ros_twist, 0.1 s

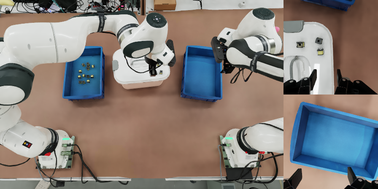R 373 -393 239, 1 0 -100, 99 11 1, 90. L 338 -25 252, 0 0 -100, -100 -7 0, 45. Camera -87 23 1040, 35 0 -94, 0 -100 -1

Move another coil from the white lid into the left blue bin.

right_twist: {linear: {x: 0.000, y: 0.000, z: 0.000}, angular: {x: 0.00, y: 0.00, z: 0.00}}
right_gripper: {position: 0.090}
left_twist: {linear: {x: -0.001, y: 0.000, z: -0.005}, angular: {x: 0.00, y: 0.00, z: 0.00}}
left_gripper: {position: 0.045}
